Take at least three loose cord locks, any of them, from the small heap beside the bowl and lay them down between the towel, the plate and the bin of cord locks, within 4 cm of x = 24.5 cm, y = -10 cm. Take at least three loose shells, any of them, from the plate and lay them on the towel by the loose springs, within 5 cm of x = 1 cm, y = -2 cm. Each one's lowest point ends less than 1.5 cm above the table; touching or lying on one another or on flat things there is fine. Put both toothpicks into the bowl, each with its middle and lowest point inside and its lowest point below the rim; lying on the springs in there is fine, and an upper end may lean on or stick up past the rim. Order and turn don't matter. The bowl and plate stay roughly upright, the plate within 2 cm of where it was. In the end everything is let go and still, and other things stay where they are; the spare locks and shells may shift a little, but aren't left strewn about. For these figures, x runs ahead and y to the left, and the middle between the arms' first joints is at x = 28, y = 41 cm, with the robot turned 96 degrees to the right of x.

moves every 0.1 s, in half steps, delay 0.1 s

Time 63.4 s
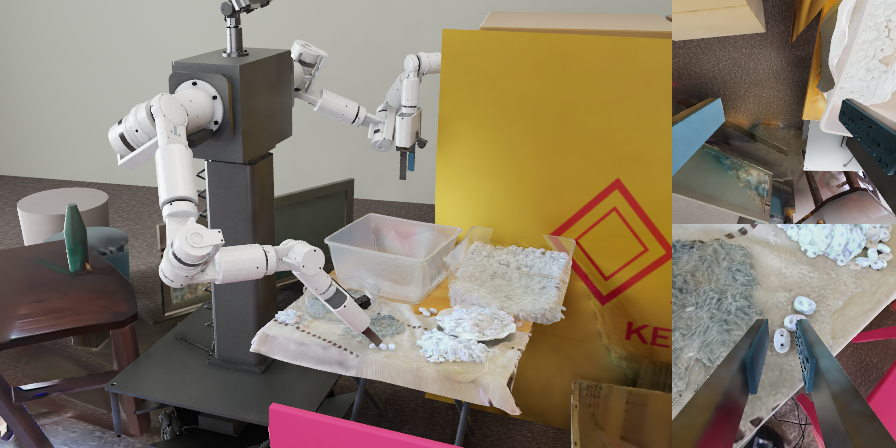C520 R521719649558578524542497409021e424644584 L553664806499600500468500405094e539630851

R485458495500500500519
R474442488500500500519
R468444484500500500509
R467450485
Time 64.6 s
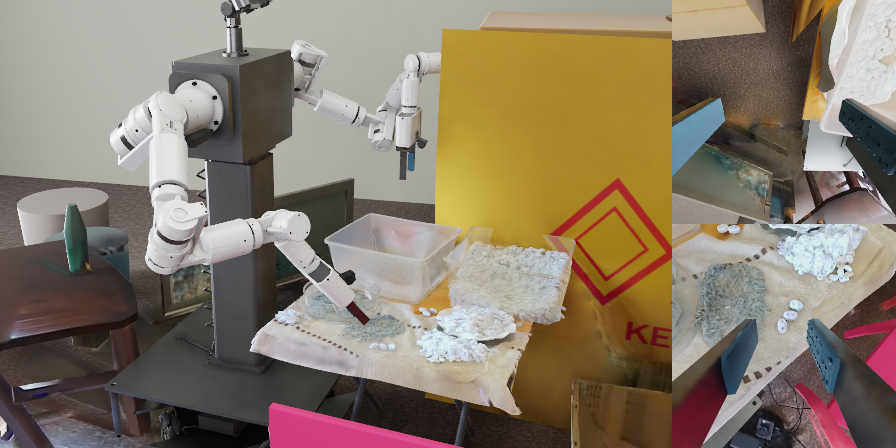C520 R513702645558578524542497409040e421633575 L553664806499600500468500405094e539630851

hold
hold
hold
hold
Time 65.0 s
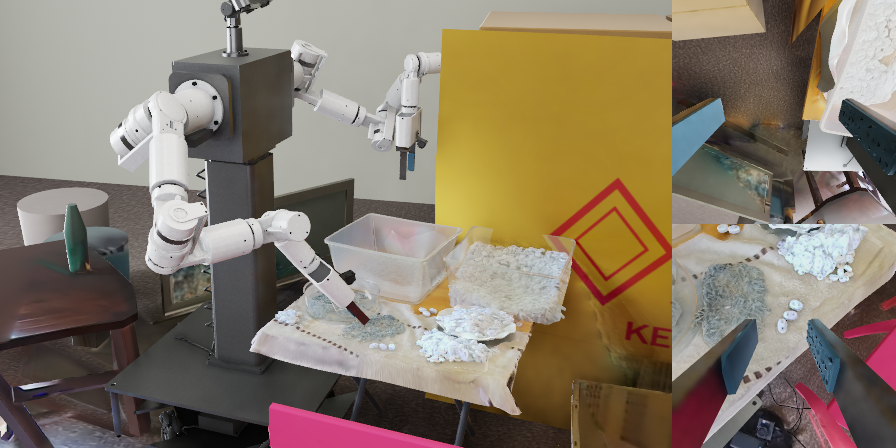C520 R513702645558578524542497409040e421633575 L553664806499600500468500405094e539630851

hold
hold
hold
hold
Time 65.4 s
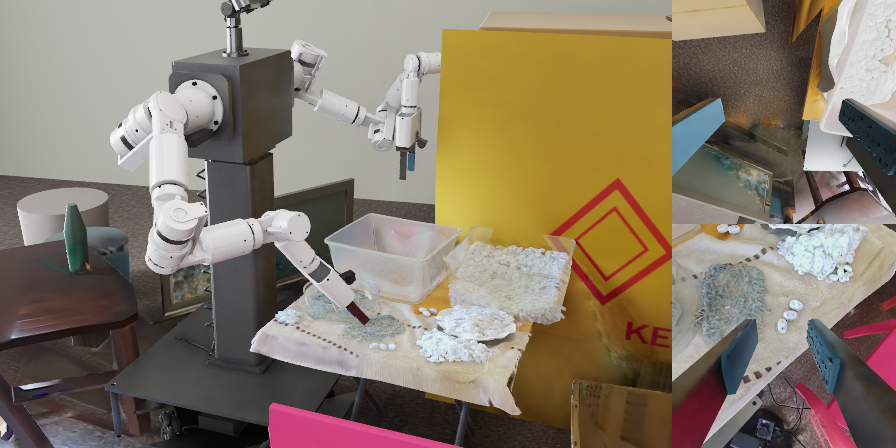C520 R513702645558578524542497409040e421633575 L553664806499600500468500405094e539630851

done
